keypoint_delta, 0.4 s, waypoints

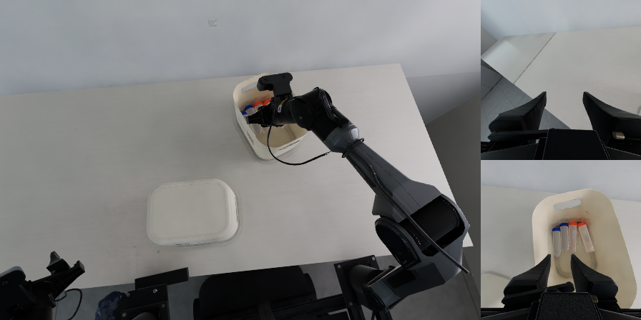R 76 564 324, -26 87 42, 95 14 29, 38. L -420 500 -69, -62 59 52, 77 32 56, 70. Camera 733, 0 95 32, 100 0 0

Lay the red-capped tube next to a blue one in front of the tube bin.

R514525529506510482518520451 L500487501496480515500498502
